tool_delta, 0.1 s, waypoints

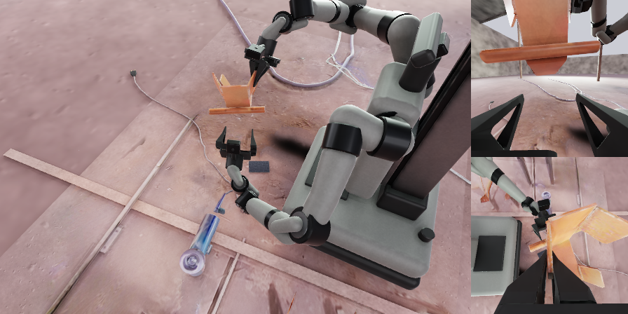R 54 640 790, -30 81 -50, -90 -7 44, 5. L 8 814 747, 13 -34 93, 99 -1 -15, 89. Camera 1145, 0 79 62, 100 0 0

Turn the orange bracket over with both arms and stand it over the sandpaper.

R505508491496500499495 L502498517511527499500
